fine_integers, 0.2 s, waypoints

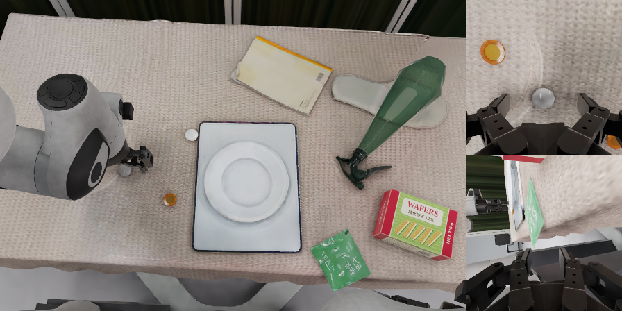R 113 -334 9, 28 90 -34, -11 -32 -94, 37. L 348 211 21, 0 0 -100, 4 -100 0, 85. Camera 82 -50 825, 36 3 -93, 7 -100 0
11281,-33449,913,-18984,2931,-1945,3656,34847,21069,2050,-31377,-663,-65,8473

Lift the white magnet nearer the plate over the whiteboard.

11466,-32945,1052,-19003,2947,-1980,3672,34854,21070,2023,-31375,-647,-72,8483
